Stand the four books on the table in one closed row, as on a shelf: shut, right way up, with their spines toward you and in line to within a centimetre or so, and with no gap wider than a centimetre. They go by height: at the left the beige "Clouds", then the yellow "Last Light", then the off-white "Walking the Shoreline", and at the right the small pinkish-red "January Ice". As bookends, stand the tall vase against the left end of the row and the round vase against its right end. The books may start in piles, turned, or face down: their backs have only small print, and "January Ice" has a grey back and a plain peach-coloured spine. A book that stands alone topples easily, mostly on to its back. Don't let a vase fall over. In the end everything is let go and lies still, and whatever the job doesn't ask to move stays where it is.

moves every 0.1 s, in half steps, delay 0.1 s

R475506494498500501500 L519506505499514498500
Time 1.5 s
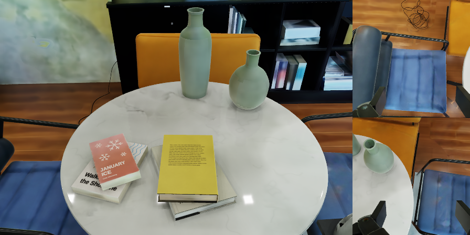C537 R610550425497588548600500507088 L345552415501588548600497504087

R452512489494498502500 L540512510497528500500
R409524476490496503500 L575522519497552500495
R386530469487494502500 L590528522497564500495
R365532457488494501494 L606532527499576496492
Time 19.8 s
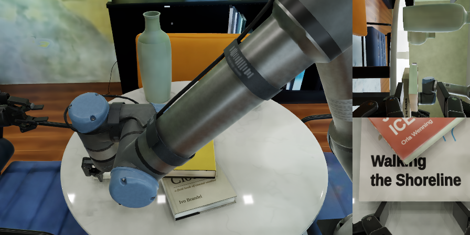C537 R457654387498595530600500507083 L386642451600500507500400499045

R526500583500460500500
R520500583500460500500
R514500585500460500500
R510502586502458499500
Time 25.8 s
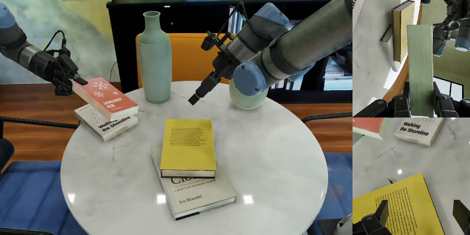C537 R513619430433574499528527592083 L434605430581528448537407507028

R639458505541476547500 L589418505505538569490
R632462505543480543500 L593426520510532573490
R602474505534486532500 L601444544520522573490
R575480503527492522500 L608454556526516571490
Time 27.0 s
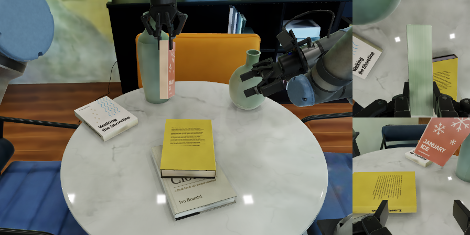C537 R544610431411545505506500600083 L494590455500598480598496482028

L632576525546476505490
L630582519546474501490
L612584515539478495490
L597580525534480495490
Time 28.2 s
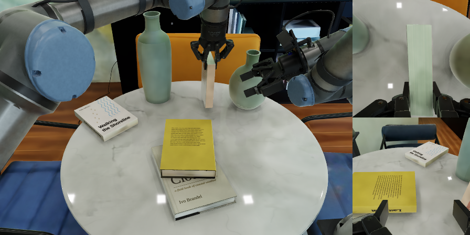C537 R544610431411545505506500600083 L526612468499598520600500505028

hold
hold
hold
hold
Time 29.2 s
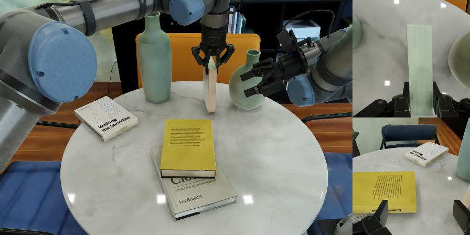C537 R544610431411545505506500600083 L528617468501598518600498506028

hold
hold
hold
L500500500500500500515
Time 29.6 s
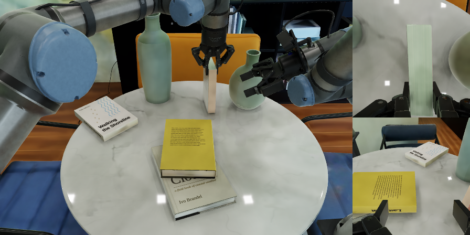C537 R544610431411545505506500600083 L528617468501598518600498506028

L500500500500500500515
L500500500500500500515
L500500500500500500509
hold
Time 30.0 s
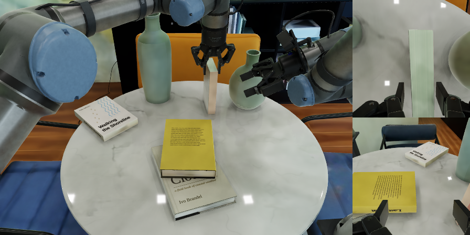C537 R544610431411545505506500600083 L528617468501598518600498506043

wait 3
L499476496
L498450491
L475436461491508504500
L454436432482516509500
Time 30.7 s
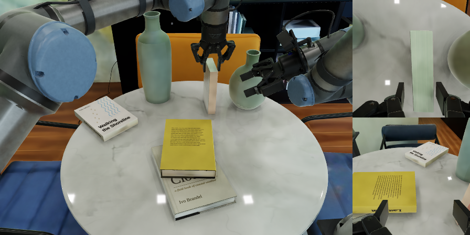C537 R544610431411545505506500600083 L527613467501598517600498506043

L419458400466526511500
L401474392458530511500
L383488388449534506500
L381488392448534501500
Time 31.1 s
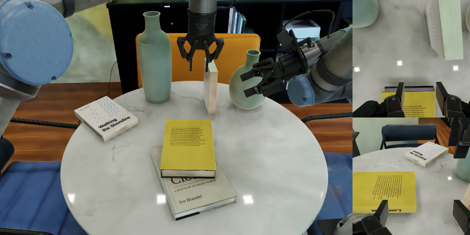C537 R544610431411545505506500600083 L513606450496600497599504490043

L372494407443534491500
L368498415442532486500
L359504434439528473500
L355508444440526468500
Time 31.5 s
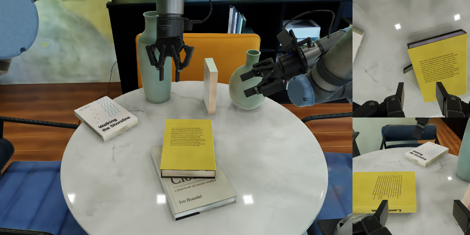C537 R544610431411545505506500600083 L490606433497593463595491470043

L350516468443520455500
L351520482447516450500
L353528508454506442500
L355530524457502440500
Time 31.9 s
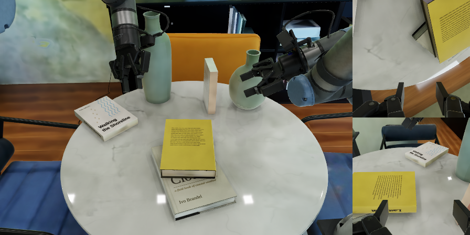C537 R544610431411545505506500600083 L464609428513573433583455468043

L361538545464494437500
L367542556470492437500
L373544571477484440500
L379546579481482442500
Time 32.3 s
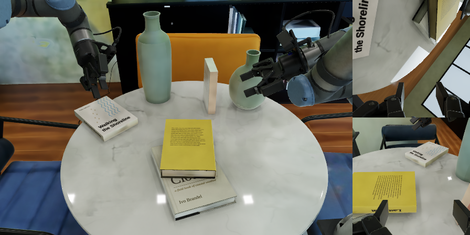C537 R544610431411545505506500600083 L439616436539546420559421484043

L385546590488478444504
L390548593492476446500
L393548601495472451505
L399548605495472454500
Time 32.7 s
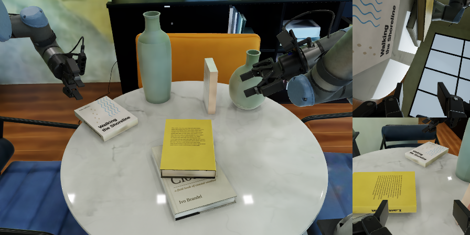C537 R544610431411545505506500600083 L418624452562522425530405497047

L404552608499470458500
L408554610501470462500
L438578577502476473500
L468600547501486482500
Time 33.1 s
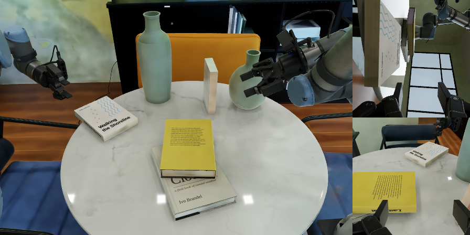C537 R544610431411545505506500600083 L401633472578504438505400500048

L497596510500494493500
L502576503
L505536496
L503516498
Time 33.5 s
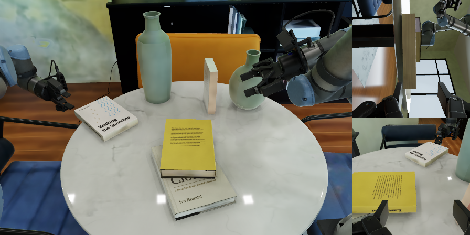C537 R544610431411545505506500600083 L399649475581500442500400500048

hold
hold
hold
hold
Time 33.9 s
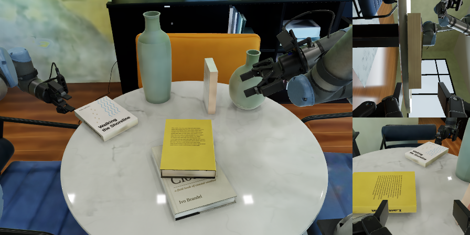C537 R544610431411545505506500600083 L399650475581500442500400500048

L516502488
L529508475
L542508466
L545504466
L547500467
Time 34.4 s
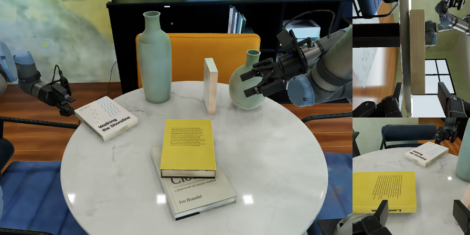C537 R544610431411545505506500600083 L404651470581500442500400500048

L547500467
L543498470
L538498474
L522498486
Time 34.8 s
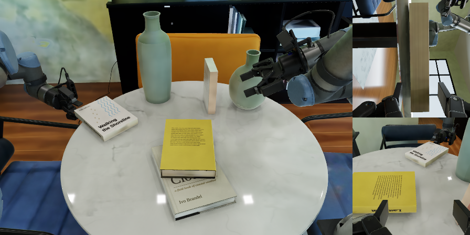C537 R544610431411545505506500600083 L412651465581500442500400500048

L510500493
hold
hold
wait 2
L498500501500500500460
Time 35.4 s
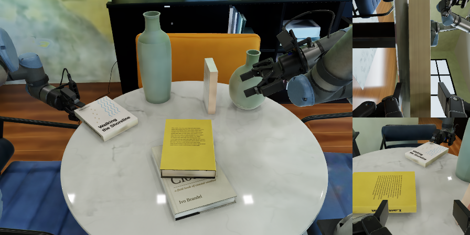C537 R544610431411545505506500600083 L414651463581500442500400500048

L498500501500500500460
L500500500500500500460
L500500500500500500469
L500500500500500500475
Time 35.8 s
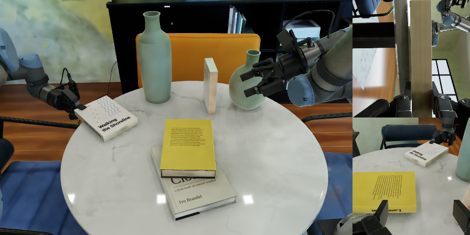C537 R544610431411545505506500600083 L414651463581500442500400500025

L500500500500500500475
L500500500500500500475
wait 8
L500480500
L500460500
L511426482499506506490
L522410463498512511490
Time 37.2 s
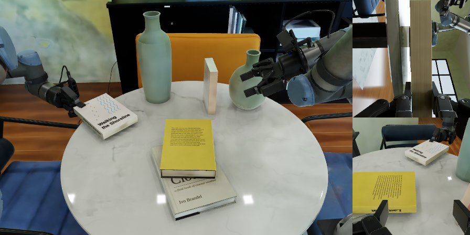C537 R544610431411545505506500600083 L414647463581500441500400500025

L541400431498524524490
L554402416498530534490
L564400409501532544490
L567396416503532548490
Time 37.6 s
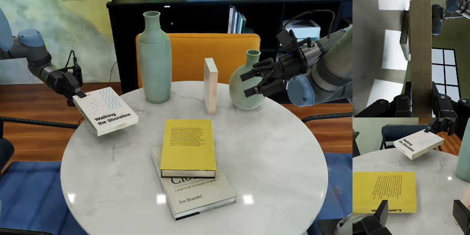C537 R544610431411545505506500600083 L422630452571511430516401500025

L568390431510530553490
L571388438514530558490
L576384458521524564490
L582386473525520569490
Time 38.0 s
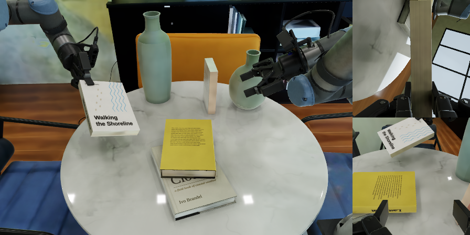C537 R544610431411545505506500600083 L434610439549536420547412489025

L589392498532512569490
L592400513538506567490
L601416534547498562490
L607426545550492560490
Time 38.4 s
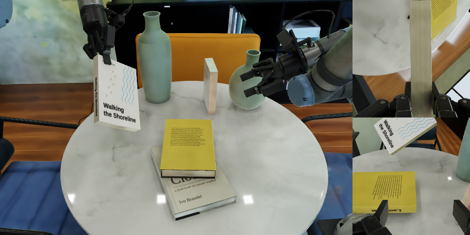C537 R544610431411545505506500600083 L450592439521567429577443469025

L616450557557482552490
L620468562559476545490
L631494564563470533490
L636508563563468527490
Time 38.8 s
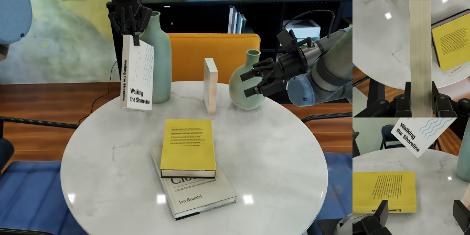C537 R544610431411545505506500600083 L470583449502591459593483466025

L637536552561464514490
L634550544560462510490
L628572526555462496490
L624574519554462492490
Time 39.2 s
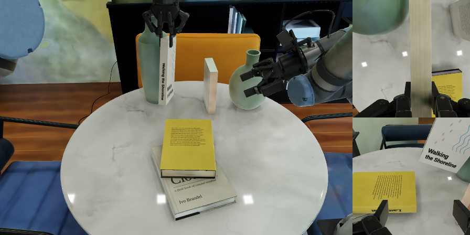C537 R544610431411545505506500600083 L494589459497600495599502486025

L606580520539470488490
L591566531530476490490
L561548541514488495490
L543534543506496498490
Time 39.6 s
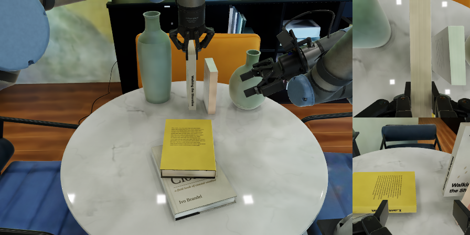C537 R544610431411545505506500600083 L512602463502598519600497504025

L519514528
L507508512
hold
hold
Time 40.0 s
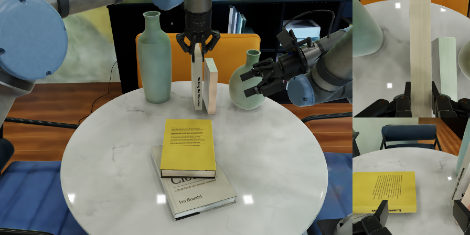C537 R544610431411545505506500600083 L516605468502598520600497504025

hold
L510508500500500497490
L519516498501500494490
L517524500
L509528498
L503518500
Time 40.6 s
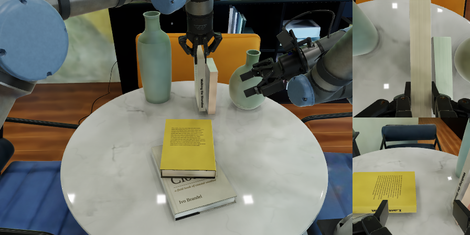C537 R544610431411545505506500600083 L518607467505598521600494505025

L501510502
L500504500
hold
hold
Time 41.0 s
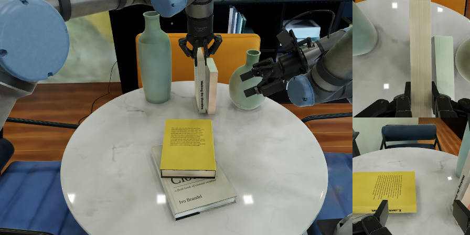C537 R544610431411545505506500600083 L518609468504598521600494505025

hold
hold
R487506482486500495500 L500502500502500499516
R475512467474500489500 L500502500502500499516
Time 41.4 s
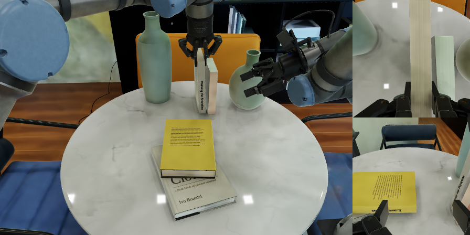C537 R544610431411546505506501600083 L518609468505598521600494505025

R455522434453502478500 L500500500500500500516
R446526415444504469500 L502496499500500500510
R439530393437508460500 L502500499
R443532388439510456500 L499508498
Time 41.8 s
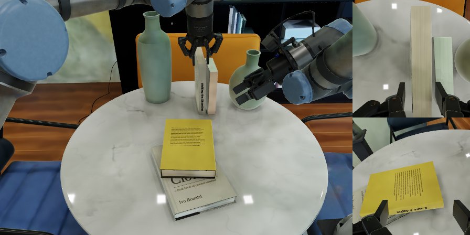C537 R536614420418557492510528596083 L518608468505598521600494504041

R451536376445514447500 L499476496
R459536373449516443500 L497450490
R470536367460520437500 L498434487
R476538365464524437500 L498436487
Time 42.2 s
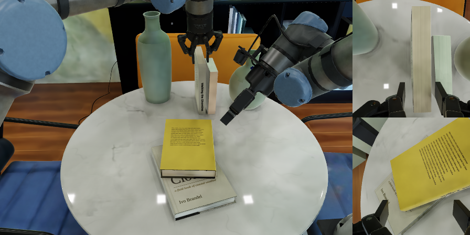C537 R528620398439576476532551580083 L518604467505598521600494504041

R488540361479528433500 L500462493
R495542361486530432500 L499480496
R504544364503534435500
R510546367513538438500
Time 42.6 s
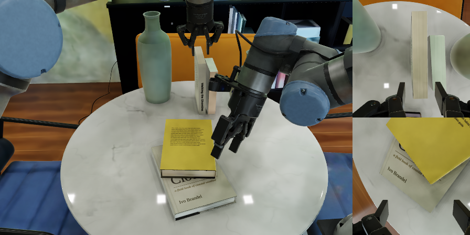C537 R526627373470591473565541564083 L518598465505598521600494504041

R515546378530538450500
R517544390537538459500
R515544401546536478500
R510542407549536488500
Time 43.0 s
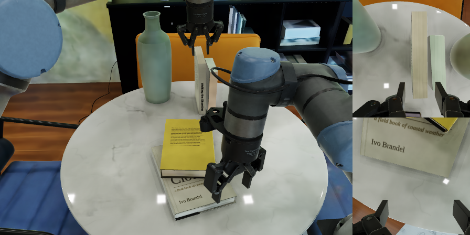C537 R528635352495600494586508550083 L518598465505598521600494504041

R503550418550532507500
R494554426552530519500
R487570480535518519500
R478578527518508511500
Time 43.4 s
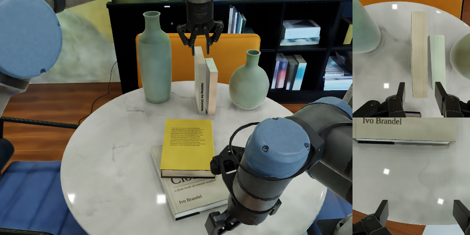C537 R528644338493597525595499532083 L518598465505598521600494504041

R476558578
R474530588
R478504580
R480502563
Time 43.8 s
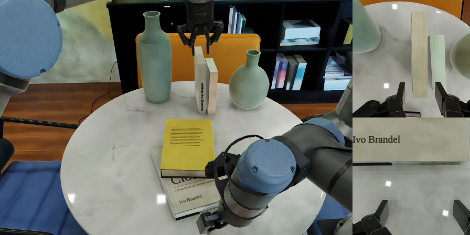C537 R524653349491595530595500530083 L518598465505598521600494504041

R489500531
R494500515
hold
hold
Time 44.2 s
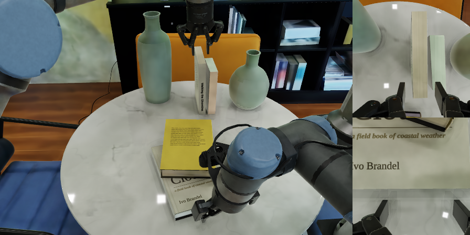C537 R522653355491595530595500530083 L518598465505598521600494504041

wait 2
R495504514 L478502484492492503500
R491508527500502500500 L457502470484484505500
R494508552500494500500 L418504444470470507500
R500504563500486500500 L393506435463460511500
R511502577500474500500 L372510427456450511500
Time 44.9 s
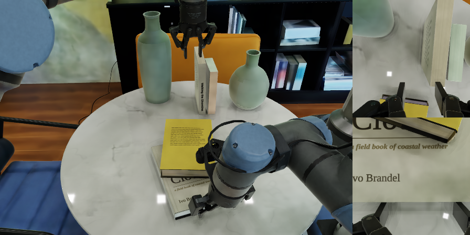C537 R521654361490595529595500532083 L509599458499600510599499517041

R514502582500470500500 L368510432454448512500
R515502586499468498500 L362514437451444512500
R510500586499468498500 L361514442450444513500
R504500585500468500500 L357518453447442513500
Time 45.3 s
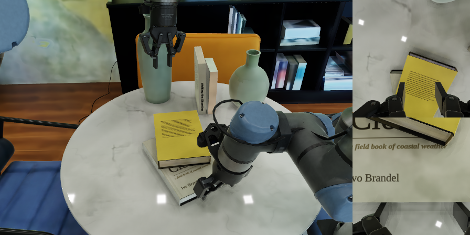C537 R523654375485595527587500549083 L485601446493597479588516546041

R498500584500468500500 L357520460448442511500
R494500585500468500500 L357522473447440513500
R490500586500468500500 L359524479447440513500
R484500585500466500500 L358526492447440513505
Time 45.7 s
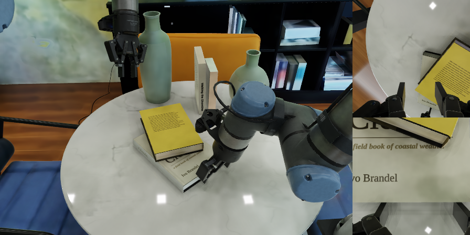C537 R522654391480595523576500565083 L459604439500585447565541565041

R481500584500468500500 L358532498447442513505
R474500582500468500500 L357534510446442511505
R473500581500468500500 L359536516443442511500
R466500578500466500500 L361538528443444511500
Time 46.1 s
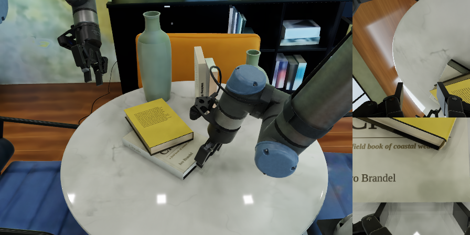C537 R519654406476595519561500579083 L434609438518563425536567565046

R466500578500468500500 L361540535443446511500
R461502575500468500500 L362540547443448508500
R460502573500468500500 L366542552445448507500
R452502569500466500500 L370542561445452507500
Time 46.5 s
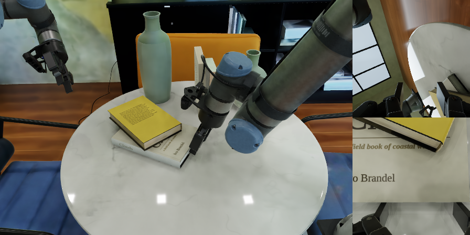C537 R512654419472595513544500590083 L409615445542536417512588545046

R451500567500468500500 L371544565444454505500
R446500564500468500500 L378548570445458504500
R444502562500468500500 L379552572448458501500
R439502559500466500500 L419578549463472501500
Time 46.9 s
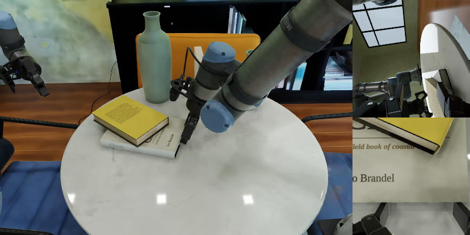C537 R503654432470595508524500597083 L386622456564510424501599514046

R437502556500466500500 L452600526476482498500
R433500551500468500500 L491596502490494500500
R431502545500472500500 L499576498
R425502527499482498500 L503540498
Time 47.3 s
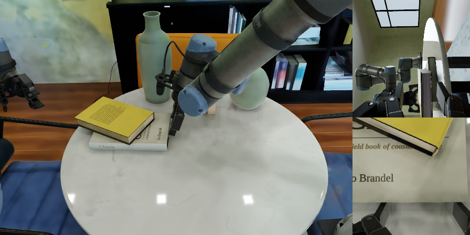C537 R491654442469595502504499600083 L378637461572500430500600500046

R418502512497492500500 L502520499
R413502498 L500504500
R414502495
R414502495
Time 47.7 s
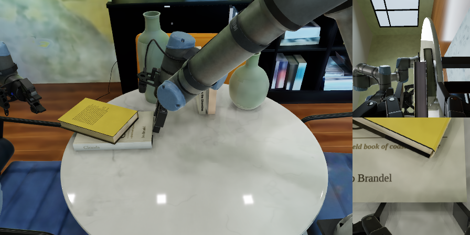C537 R477654444469595499499500600083 L379641461572500431500600500046

R414502495
R425502497
R436502496
R480482497
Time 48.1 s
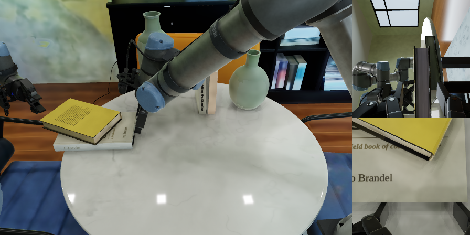C537 R463654444469595499499500600083 L379641461572500431500600500046

R516462498
R542420499
R536392501
R524398499
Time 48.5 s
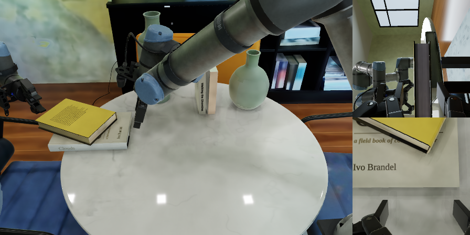C537 R464646444469595499498501600083 L379641461572500431500600500046

R517422500
R508462501
R503480500
hold
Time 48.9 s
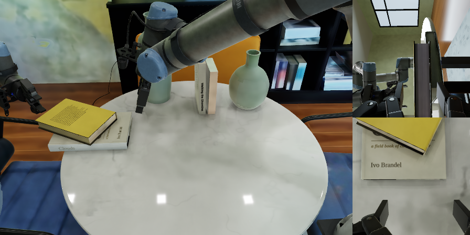C537 R467633444469595499498500600083 L379641461572500431500600500046

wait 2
R497500480501510502500
R493500458504522502500
R486504418505542506490
R481504396506554511490
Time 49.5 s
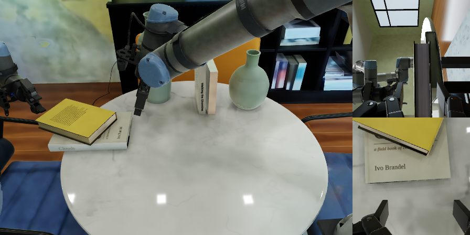C537 R466633439469595503507499600083 L379641461572500431500600500046

R472520391503558518483
R463530402503556520492
R448550454501534514493
R438560497501514504500
